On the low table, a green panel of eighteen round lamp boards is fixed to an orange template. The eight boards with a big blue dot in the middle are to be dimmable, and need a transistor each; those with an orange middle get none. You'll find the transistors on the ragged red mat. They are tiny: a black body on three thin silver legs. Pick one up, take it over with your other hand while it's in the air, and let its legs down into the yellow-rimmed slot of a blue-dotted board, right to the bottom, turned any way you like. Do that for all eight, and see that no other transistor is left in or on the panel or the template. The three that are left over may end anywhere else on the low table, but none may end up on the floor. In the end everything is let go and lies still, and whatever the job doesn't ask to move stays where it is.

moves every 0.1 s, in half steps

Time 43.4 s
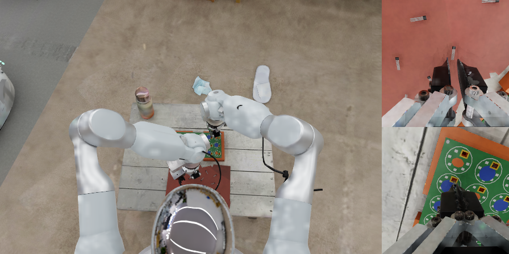C562 R523814404498600508532508406003e572688340 L501819359501600501452500588010e438681344

R500506500 L496508502500508502500e526484499
R502504502 L498508498498508502500e534480498
R500506502e514518499 L496506504500506502500
R500510502e516524501 L496506506500504500500
R498514500 L500506502
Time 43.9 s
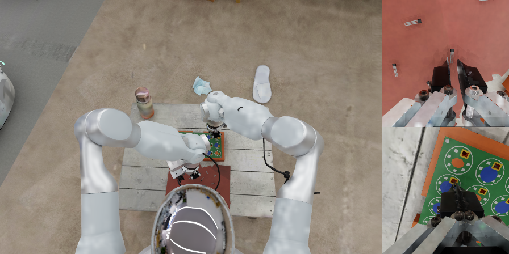C562 R523816404498600508532508406003e574691340 L501821360500600500457500590010e442679344

R500514502 L500506500e518492499
R500510504 L500506500e520488499
R500508502
R500504502e512514499
Re512512499
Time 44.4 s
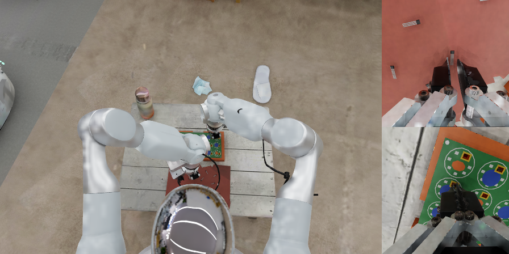C562 R523818404499600508532508406003e575694341 L501822360500600500457500590010e444678344

hold
hold
hold
R502498500500502500514 L500504498
R502496500500502500511 L500508498
R500490500500500500508 L500508498500498502491
